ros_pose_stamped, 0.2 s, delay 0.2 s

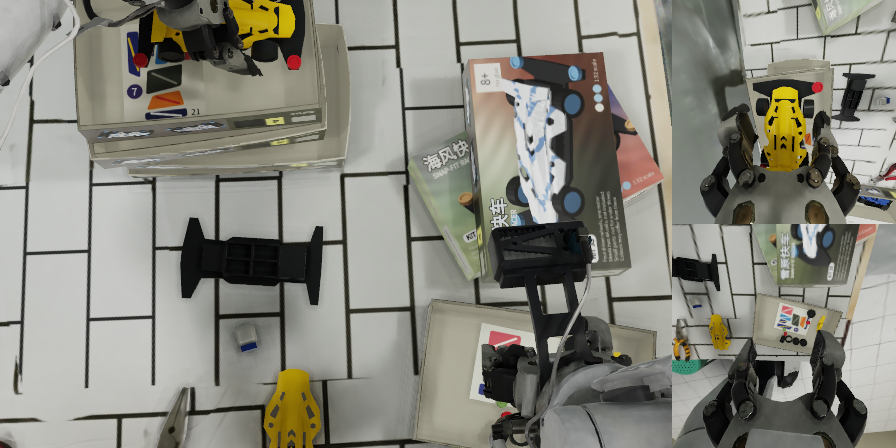R 272 -143 183, 37 2 -93, 7 -100 0, 77. L 573 90 196, 10 -41 -91, -99 3 -12, 82. Camera 213 25 940, 22 -1 -97, -4 -100 0
right_pose: {position: {x: 0.2724, y: -0.1426, z: 0.1826}, orientation: {x: -0.982, y: -0.033, z: -0.187, w: 0.005}}
right_gripper: {position: 0.0770}
left_pose: {position: {x: 0.5727, y: 0.0896, z: 0.1961}, orientation: {x: 0.672, y: -0.709, z: 0.187, w: 0.107}}
left_gripper: {position: 0.0822}

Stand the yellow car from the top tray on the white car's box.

right_pose: {position: {x: 0.2682, y: -0.1649, z: 0.1782}, orientation: {x: -0.987, y: 0.032, z: -0.157, w: 0.002}}
right_gripper: {position: 0.0776}
left_pose: {position: {x: 0.5556, y: 0.0387, z: 0.1982}, orientation: {x: 0.706, y: -0.674, z: 0.193, w: 0.097}}
left_gripper: {position: 0.0418}
